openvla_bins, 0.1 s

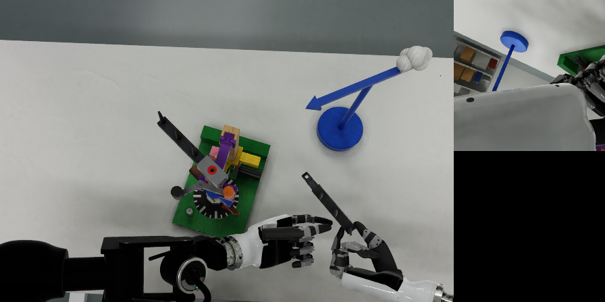R 201 124 770, -10 -66 74, -90 39 22, 17, tips -42 133 182, -43 172 195, -48 131 147, -67 136 137, -87 143 129. L 168 122 777, 90 -31 -30, 29 -7 95, 24, tips 18 112 196, 17 171 199, 28 130 154, 49 134 148, 71 139 144. Camera 956, 0 -30 -96

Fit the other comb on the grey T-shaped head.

128 128 128 128 128 128 0 128 128 128 128 128 128 128 128 128 128 128 128 128 128 128 131 126 127 128 128 128 76 128 128 128 128 128 128 128 128 128 128 128 128 128 128 128
